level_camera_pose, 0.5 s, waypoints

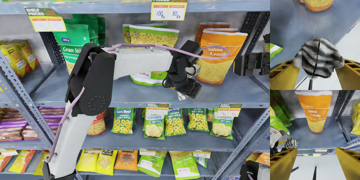R 384 224 399, 3 55 83, 100 1 -4, 94. L 208 373 472, 43 81 40, 72 -4 -70, 76. Camera 427, -1 62 79, 100 1 0
R596556350503555583600501496094 L552593368543581540572496430076

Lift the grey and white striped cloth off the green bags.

L557603376539581544575500434072
